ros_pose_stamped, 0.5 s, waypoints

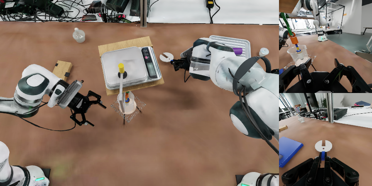R 660 -174 40, 54 57 -62, 64 -75 -14, 14. L 260 185 203, -45 -83 -34, -88 48 0, 88. Camera 3 0 1023, 42 2 -91, 3 -100 -1
right_pose: {position: {x: 0.6601, y: -0.1737, z: 0.0395}, orientation: {x: -0.855, y: -0.282, z: -0.383, w: 0.209}}
right_gripper: {position: 0.0145}
left_pose: {position: {x: 0.2599, y: 0.1847, z: 0.2033}, orientation: {x: 0.419, y: -0.704, z: 0.294, w: 0.492}}
left_gripper: {position: 0.0880}

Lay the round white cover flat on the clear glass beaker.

right_pose: {position: {x: 0.6089, y: -0.1871, z: 0.1201}, orientation: {x: -0.878, y: -0.171, z: -0.254, w: 0.369}}
right_gripper: {position: 0.0000}
left_pose: {position: {x: 0.2599, y: 0.1847, z: 0.2032}, orientation: {x: 0.419, y: -0.705, z: 0.293, w: 0.492}}
left_gripper: {position: 0.0875}
